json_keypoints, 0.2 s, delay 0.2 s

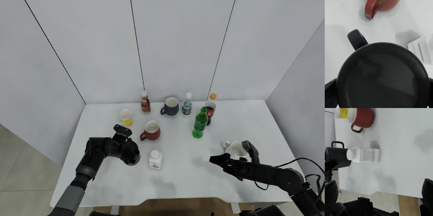R 164 -145 210, 44 66 -61, -8 -65 -76, 99. L 251 228 154, 32 -20 -93, -45 -89 4, 94. Camera -63 68 844, 63 0 -78, -2 -100 -2
{"right": {"points": [111.8, -223.9, 283.4, 169.2, -106.2, 255.2, 159.4, -183.1, 165.0]}, "left": {"points": [213.1, 252.3, 265.8, 225.5, 177.3, 156.8, 276.6, 279.1, 152.2]}}

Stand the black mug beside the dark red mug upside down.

{"right": {"points": [113.0, -224.8, 278.2, 170.9, -107.5, 248.3, 161.9, -187.0, 159.1]}, "left": {"points": [231.8, 258.5, 227.0, 242.1, 194.4, 113.7, 292.6, 284.3, 114.4]}}
